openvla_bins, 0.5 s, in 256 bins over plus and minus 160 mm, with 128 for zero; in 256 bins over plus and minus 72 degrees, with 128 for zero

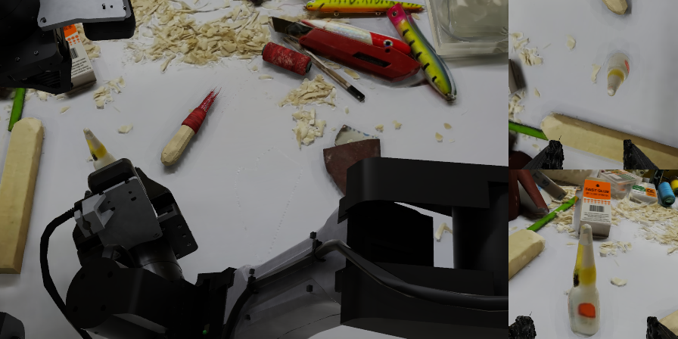R -140 22 718, -39 -67 63, 90 -43 10, 54. L -186 -93 659, 17 37 91, 27 87 -41, 32. Camera 739, 0 -44 -90

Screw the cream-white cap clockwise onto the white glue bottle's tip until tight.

done
